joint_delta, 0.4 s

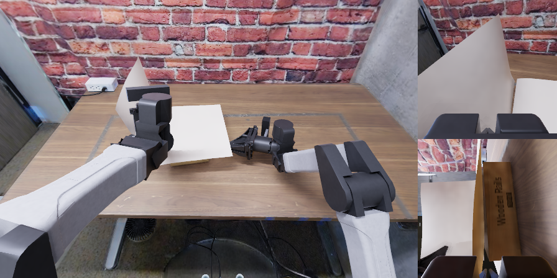R joints 9 142 88 42 -59 80, 509 -3 73, 37 92 -11, -5 -10 -99, 2. L joints -14 94 67 5 -39 -4, 472 238 199, 85 43 -29, 40 -90 -17, 0. Camera 28 47 610, 70 1 -72, 1 -100 -1

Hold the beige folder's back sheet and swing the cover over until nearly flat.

R498497495494507497498 L638444430488719471500
